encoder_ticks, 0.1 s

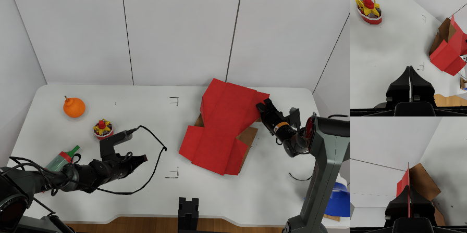R joints -11 122 -50 -33 -57 86, 499 -291 107, 91 31 -26, -16 -33 -93, 3. L joints -35 77 -20 -74 -8 24, 249 157 115, 59 -28 -76, 13 -89 43, 0. Camera -235 9 980, 62 1 -79, 2 -100 0
1924,3435,1484,1669,1400,3028,3,1645,2930,1821,1204,1953,2316,0

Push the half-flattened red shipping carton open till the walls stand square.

1942,3467,1396,1536,1427,3102,0,1499,2999,1771,1130,1824,2410,0
